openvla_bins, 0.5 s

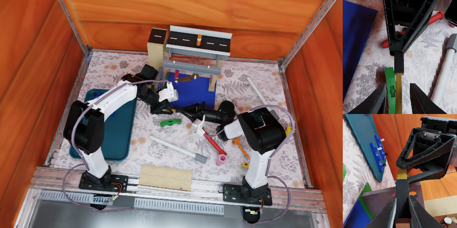R 52 -15 922, -98 -18 8, 6 -64 -76, 14. L -4 -17 913, 69 44 58, 4 77 -63, 27. Camera 940, 2 -47 -88

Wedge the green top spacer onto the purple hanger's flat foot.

127 127 128 128 128 128 0 125 122 120 131 130 128 82
